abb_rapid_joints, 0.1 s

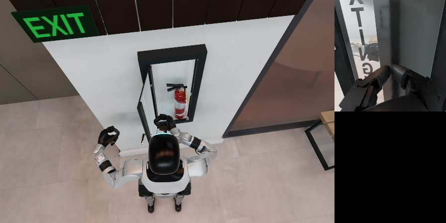R joints -35 -33 49 -22 61 25 -50, 284 59 947, 7 100 0, 100 -7 -5, 0, tips -10 85 128, -8 91 124, -48 46 59. L joints 5 34 32 14 -32 14 -50, 235 258 925, 14 -97 19, 99 15 -1, 0, tips -1 80 121, 1 86 128, 45 45 60. Camera -199 -20 1946, 48 1 -87, -2 -100 -2
T_ROB_R: MoveAbsJ [-35.0,-33.1,49.2,-22.3,60.5,24.7,-50.3], vmax, fine, tool0;
T_ROB_R: g_MoveTo 0.0;
T_ROB_R: Set_thumb [-9.6,85.4,127.7];
T_ROB_R: Set_index [-8.5,91.4,123.8];
T_ROB_R: Set_middle [-48.1,46.0,58.6];
T_ROB_L: MoveAbsJ [4.9,33.8,32.1,13.8,-32.3,13.5,-50.3], vmax, fine, tool0;
T_ROB_L: g_MoveTo 0.0;
T_ROB_L: Set_thumb [-1.0,80.3,121.0];
T_ROB_L: Set_index [0.6,86.5,128.0];
T_ROB_L: Set_middle [45.4,45.4,60.1];

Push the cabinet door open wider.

T_ROB_R: MoveAbsJ [-37.4,-27.1,49.4,-21.6,59.2,26.1,-59.1], vmax, fine, tool0;
T_ROB_R: Set_thumb [-9.6,85.5,127.6];
T_ROB_L: Set_thumb [-0.9,80.6,120.8];
T_ROB_L: Set_index [0.7,86.7,128.1];
